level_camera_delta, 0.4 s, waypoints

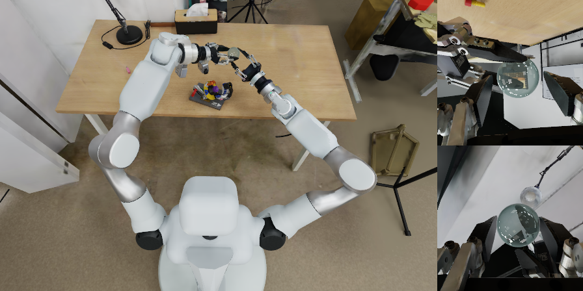R 70 649 770, -66 -26 70, -67 62 -41, 50. L 61 643 767, 79 39 47, -52 3 85, 60. Camera 877, 1 88 48, 100 -1 0

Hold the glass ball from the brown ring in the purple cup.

R501500500500500500487 L502500501501500500477
